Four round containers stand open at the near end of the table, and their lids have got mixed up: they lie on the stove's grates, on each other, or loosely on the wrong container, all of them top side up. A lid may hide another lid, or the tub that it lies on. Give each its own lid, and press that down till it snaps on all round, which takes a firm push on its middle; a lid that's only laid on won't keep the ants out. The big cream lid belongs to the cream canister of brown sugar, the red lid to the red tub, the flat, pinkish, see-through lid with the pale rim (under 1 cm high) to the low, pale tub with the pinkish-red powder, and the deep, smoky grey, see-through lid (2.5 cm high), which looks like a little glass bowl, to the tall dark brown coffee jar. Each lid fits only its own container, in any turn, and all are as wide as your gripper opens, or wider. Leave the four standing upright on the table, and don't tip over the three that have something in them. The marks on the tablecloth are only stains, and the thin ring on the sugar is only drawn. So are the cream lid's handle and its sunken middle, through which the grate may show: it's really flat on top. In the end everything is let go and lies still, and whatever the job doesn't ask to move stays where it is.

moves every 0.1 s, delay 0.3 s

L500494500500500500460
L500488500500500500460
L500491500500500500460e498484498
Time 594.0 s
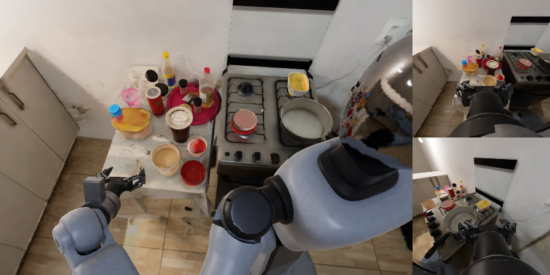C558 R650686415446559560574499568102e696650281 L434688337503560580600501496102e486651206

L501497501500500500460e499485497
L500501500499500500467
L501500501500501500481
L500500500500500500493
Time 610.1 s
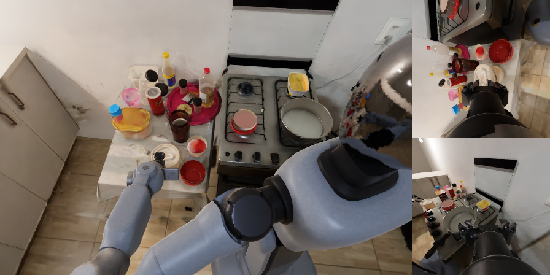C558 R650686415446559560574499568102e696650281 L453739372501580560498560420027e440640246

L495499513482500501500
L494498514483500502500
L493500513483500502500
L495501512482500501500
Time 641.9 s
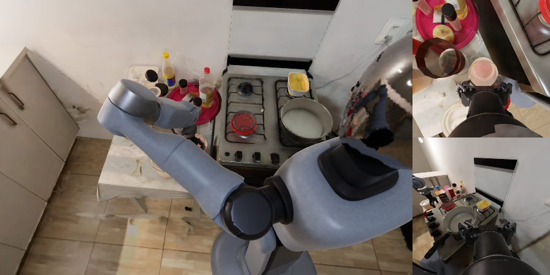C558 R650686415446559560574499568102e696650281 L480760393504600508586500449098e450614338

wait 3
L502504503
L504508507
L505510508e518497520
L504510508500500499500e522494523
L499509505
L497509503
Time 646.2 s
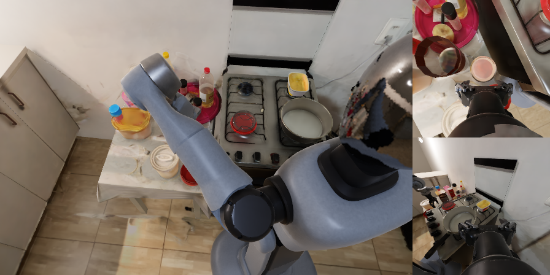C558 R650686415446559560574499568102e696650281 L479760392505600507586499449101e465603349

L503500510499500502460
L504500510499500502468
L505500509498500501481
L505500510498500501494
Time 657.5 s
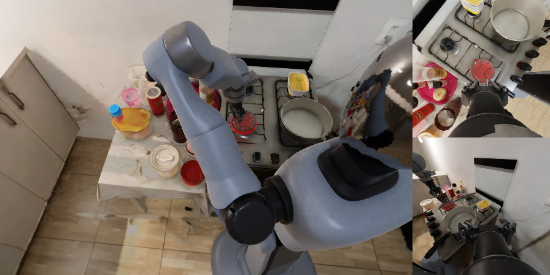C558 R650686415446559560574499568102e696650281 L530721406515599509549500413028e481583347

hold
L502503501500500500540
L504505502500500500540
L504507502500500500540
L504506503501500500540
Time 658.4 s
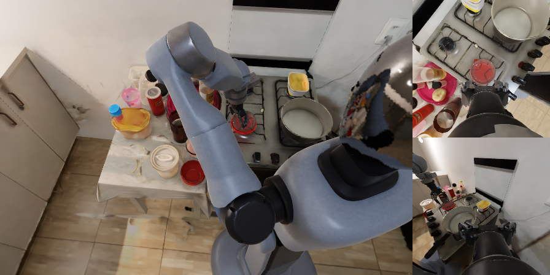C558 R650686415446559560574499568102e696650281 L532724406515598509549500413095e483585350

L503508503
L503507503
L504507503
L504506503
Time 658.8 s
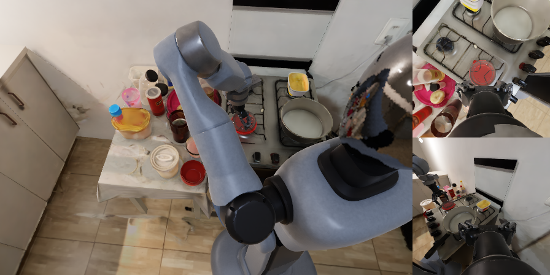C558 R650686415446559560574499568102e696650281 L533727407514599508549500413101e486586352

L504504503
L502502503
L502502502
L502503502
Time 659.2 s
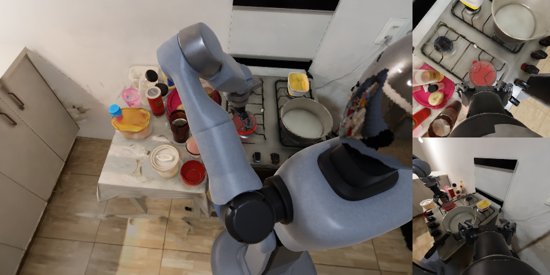C558 R650686415446559560574499568102e696650281 L534729408514599508549500413101e486588353

L503505502e496506502
L503504502e496506502
L501502501
L500499502
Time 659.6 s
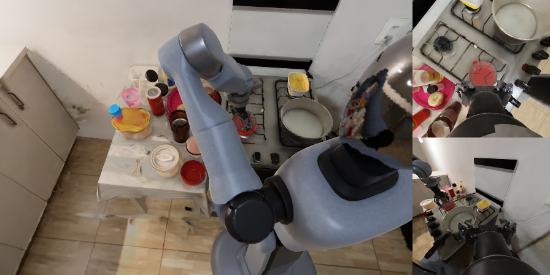C558 R650686415446559560574499568102e696650281 L535731408514599508549500413101e486589354

hold
hold
hold
L500500500500500499495
L500500500500500499495
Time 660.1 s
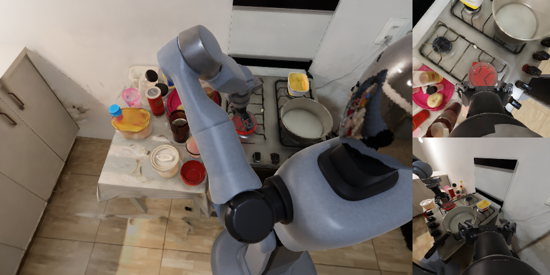C558 R650686415446559560574499568102e696650281 L535731409514599509549500413101e486590355

L500501500500500500490
L501501500500500500495
L501501499500500500495
L500501499500500500495
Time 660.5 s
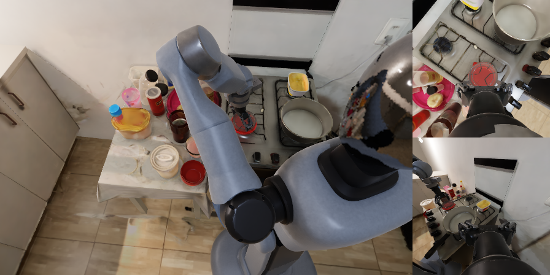C558 R650686415446559560574499568102e696650281 L535731409515598509549500413099e485590355

L500501499500500500505
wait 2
L500491500e499494496
L500472500e497484488
L500465501e496480484
L500479503e497489491
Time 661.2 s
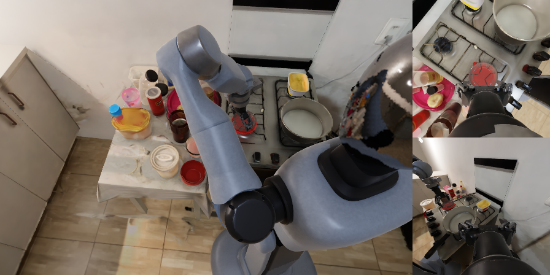C558 R650686415446559560574499568102e696650281 L535731408515599508549500413099e485589354

L500495499
hold
hold
hold
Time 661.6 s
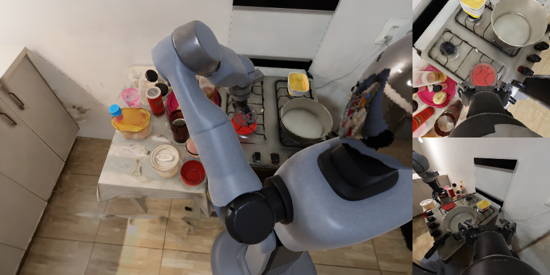C558 R650686415446559560574499568102e696650281 L535722409515599509549500413099e483585350

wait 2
L481500509500493500500e492501497
L431504525501476499500e472506488
L369511534502458500500e451512478
L331519520501450501500e443518470
L395513505500470501500e467512482
L412513492499476502500e475511484
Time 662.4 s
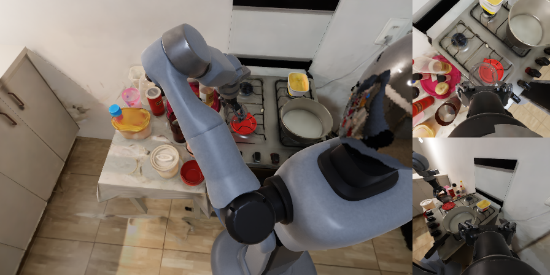C558 R650686415446559560574499568102e696650281 L509723416513598514574500433099e475587346

L429511490499478500500e479510485
L444510490499486502500e485507490
L492502499
L502498503
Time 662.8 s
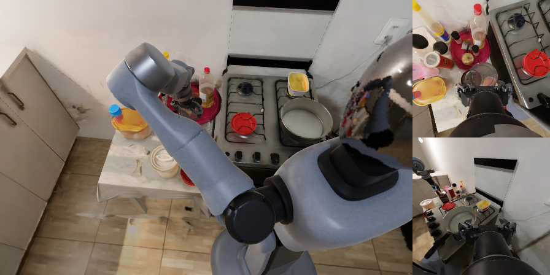C558 R650686415446559560574499568102e696650281 L464730414504599516596501472099e461592338

hold
hold
hold
hold
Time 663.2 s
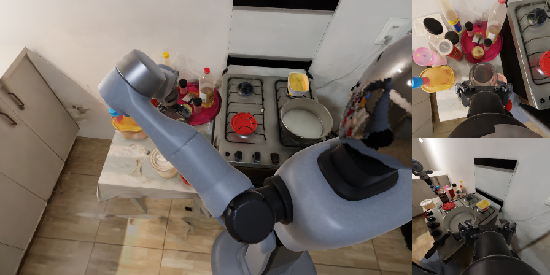C558 R650686415446559560574499568102e696650281 L463730414504599517596501473099e462593339

hold
L501503505495500501500
L502506510491500503500
L503507515490500504500e552504547
L500506515489500504500e568505552
L493507510494500504500
L490509505
L494509497
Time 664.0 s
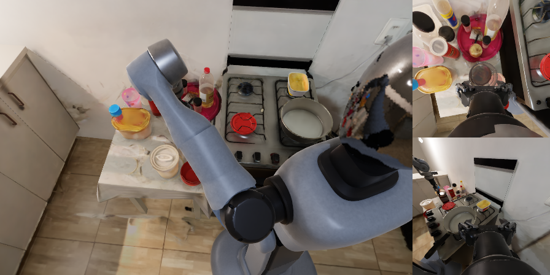C558 R650686415446559560574499568102e696650281 L467733419500600501596500472099e474595351

L499507497e507502505
L497505493501500500500e505497501
L496504488
L497502489
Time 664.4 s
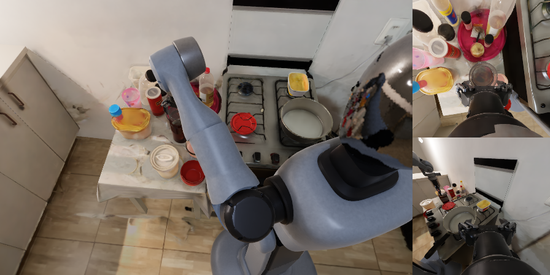C558 R650686415446559560574499568102e696650281 L465735420499600501596501474099e481597356

L499503495503500499500
L499504497506500498500
L500505495506500497500
L501505496506500498500
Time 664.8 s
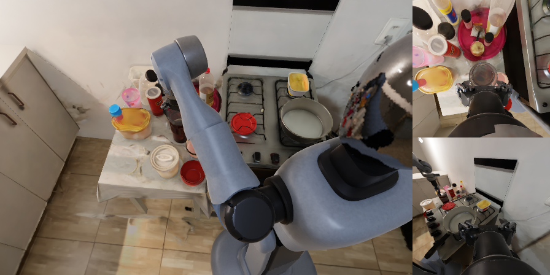C558 R650686415446559560574499568102e696650281 L464736418499600504596502473099e480595355

L501506497506500498500
L501506497505500498500
L500504497503499498500
L501504498
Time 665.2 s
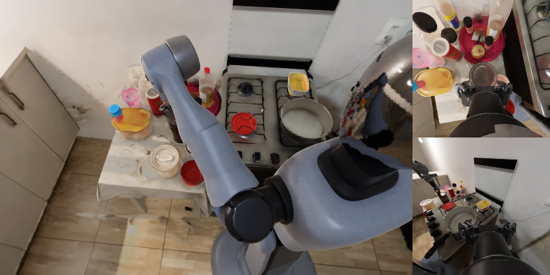C558 R650686415446559560574499568102e696650281 L464738418502599514596502473099e477593352

L501505499
L501506500
L500506500
L500503500
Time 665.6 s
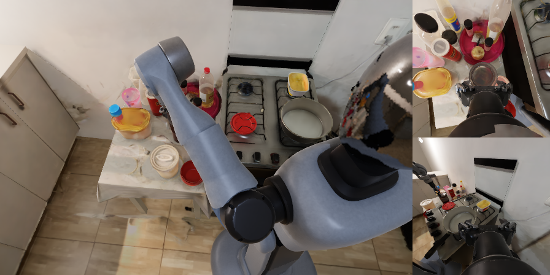C558 R650686415446559560574499568102e696650281 L464739418504598517596501473099e474593350

Le495502498
Le495501498
hold
L499502499
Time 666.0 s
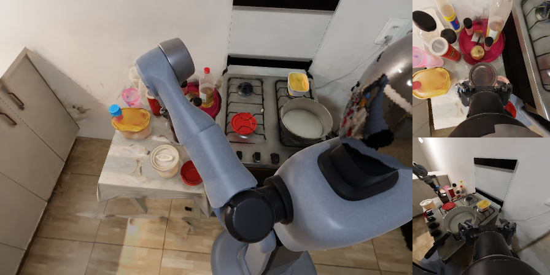C558 R650686415446559560574499568102e696650281 L464740418504598517596501473099e474594351

hold
hold
hold
L500500499500500500514
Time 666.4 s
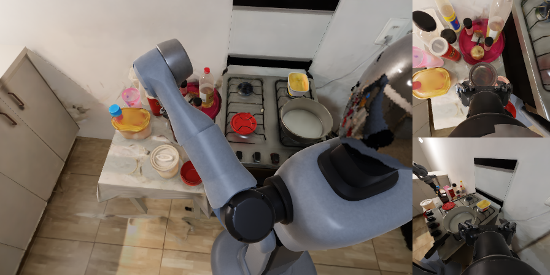C558 R650686415446559560574499568102e696650281 L464740418504598517596501474099e473595350

hold
L499498495
L498496491
L497492492
L498489494
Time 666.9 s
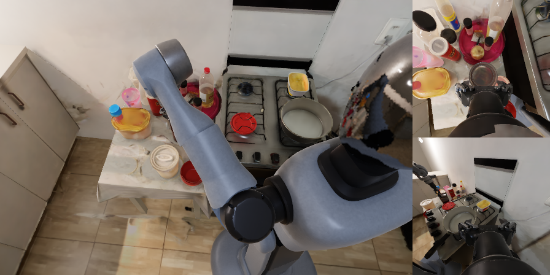C558 R650686415446559560574499568102e696650281 L464740417504598517596501473101e473594350

L499488496
L500488497
L500488497
L499488497
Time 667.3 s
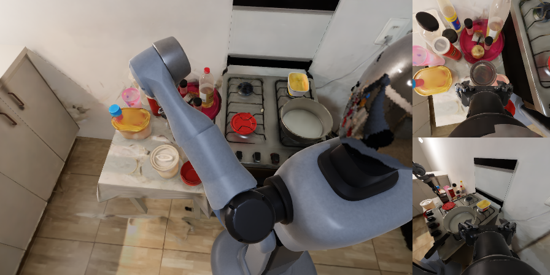C558 R650686415446559560574499568102e696650281 L463736415504598517596501473101e473591347

L499493497
L500498497
L500500498
L500500499
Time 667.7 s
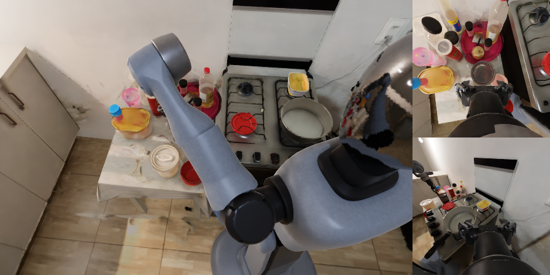C558 R650686415446559560574499568102e696650281 L463732415504598518596501473101e473588346

hold
hold
L500500502498505501460
L502500506496510502460
L502500511495511503460
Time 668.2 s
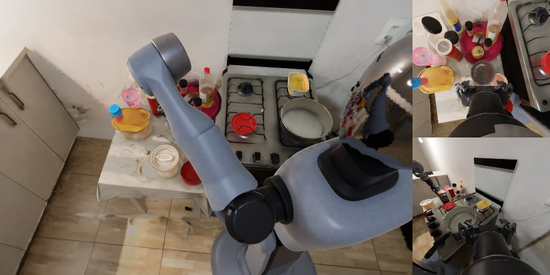C558 R650686415446559560574499568102e696650281 L463732414504598517596501473101e474588346

L502499512495511503460
L502499512496511502468
L502499511496510502481
L501500511495510503494
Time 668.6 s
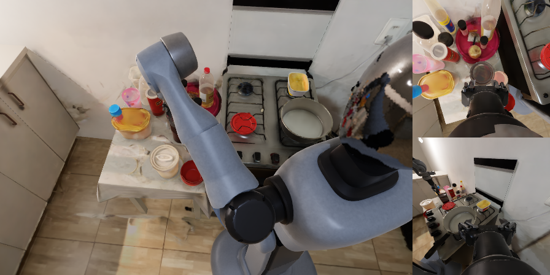C558 R650686415446559560574499568102e696650281 L464732417503600509591501459047e478591351

L502500511495511503500
L501501510498507502500e503511508
L500503509499504501500e497509503
L501503505
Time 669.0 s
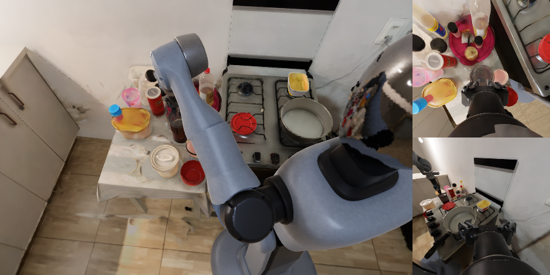C558 R650686415446559560574499568102e696650281 L465732420500600501583500444028e482595356

L502503502
L502503499
L502504498
L503504497
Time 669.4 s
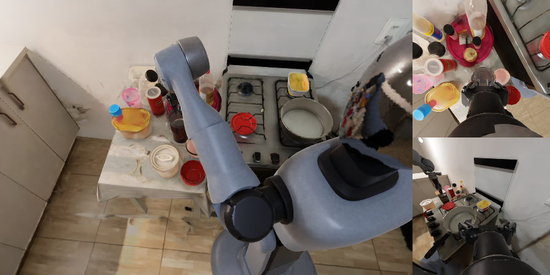C558 R650686415446559560574499568102e696650281 L465733422499600500581500442028e482598357

L503505496
L504506495
L504506495e494502498
L504505495e494502498
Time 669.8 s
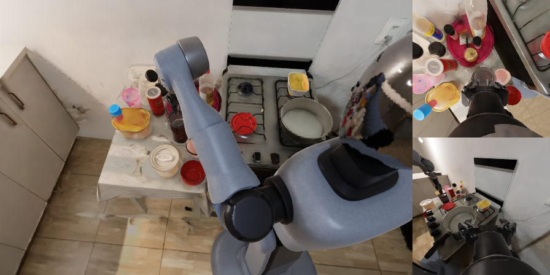C558 R650686415446559560574499568102e696650281 L465733422499600501581501442028e482598357

L504505495
L504505495
L504505495
L504505495
